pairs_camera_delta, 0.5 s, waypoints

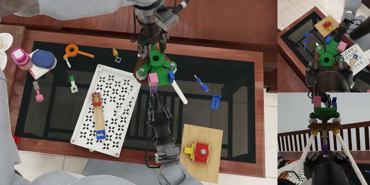R 53 -1 1098, -20 -95 24, 98 -18 12, 19. L 52 -107 964, 13 50 85, -75 62 -25, 54. Camera 1193, 0 -29 -96

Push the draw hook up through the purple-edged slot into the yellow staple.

R: position x=+3 y=-7 z=+1 rotation rx=+0.2 ry=+0.4 rz=+0.2 grip=-19 | L: position x=+0 y=+0 z=+0 grip=-41
